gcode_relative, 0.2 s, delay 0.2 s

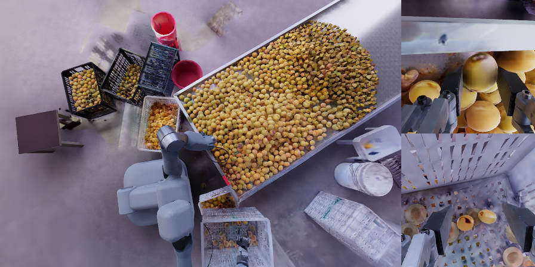R 422 -357 69, 34 46 -82, 92 -35 18, 55. L 255 428 44, -1 29 -96, -42 86 27, 33. Camera 197 291 1417, 3 11 -99, 98 -18 1

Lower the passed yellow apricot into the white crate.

T1 G91 G1 X-0.5 Y22.6 Z48.9 A3.9 B-2.6 C3.6 S53.0
T2 G91 G1 X14.3 Y-20.6 Z28.1 A-2.8 B-5.0 C-3.1 S27.9
